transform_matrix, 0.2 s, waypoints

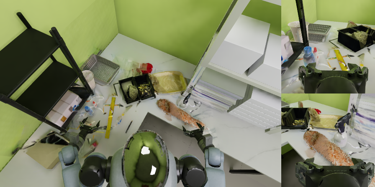R 298 -342 113, 78 20 -59, 25 -97 1, 103. L 319 340 132, 84 -23 -49, -26 -97 2, 91. Camera -4 18 1211, 44 -1 -90, 1 -100 1
right matrix: 0.574 0.254 0.778 0.298 0.156 -0.967 0.201 -0.342 0.804 0.007 -0.595 0.113; gripper: 0.103
left matrix: 0.477 -0.259 0.840 0.319 -0.114 -0.966 -0.234 0.340 0.872 0.016 -0.490 0.132; gripper: 0.091

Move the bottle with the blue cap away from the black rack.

left matrix: 0.464 -0.199 0.863 0.335 -0.093 -0.980 -0.176 0.411 0.881 0.001 -0.473 0.132; gripper: 0.078
